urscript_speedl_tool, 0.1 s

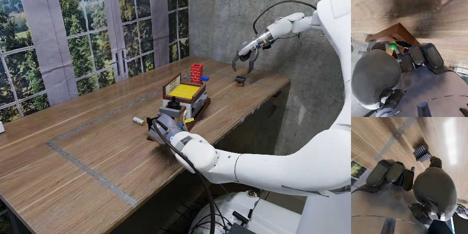R 353 463 1376, 0 100 0, 86 0 -51, 56, tips -76 -127 231, -74 -196 231, -38 -144 129, -10 -143 128, 2 -156 117. L 6 500 826, 30 70 64, -91 0 42, 16, tips -60 151 220, -60 176 221, -30 148 125, -9 148 127, 6 160 114. Camera 550, 0 48 88, 100 0 0

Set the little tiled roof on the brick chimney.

speedl(in_tool([0.000, 0.000, 0.000, 0.00, 0.00, 0.00]), a=5) # right
rq_move(98) # right
set_thumb([0.000, 0.000, 0.000]) # right
set_index([0.000, 0.000, 0.000]) # right
set_middle([0.000, 0.000, 0.000]) # right
set_ring([0.000, 0.000, 0.000]) # right
set_little([0.000, 0.000, 0.000]) # right
speedl(in_tool([-0.081, 0.000, -0.104, 0.00, 0.00, 0.00]), a=5) # left
rq_move(238) # left
set_thumb([0.000, 0.000, 0.000]) # left
set_index([0.000, 0.000, 0.000]) # left
set_middle([0.000, 0.000, 0.000]) # left
set_ring([0.000, 0.000, 0.000]) # left
set_little([0.000, 0.000, 0.000]) # left
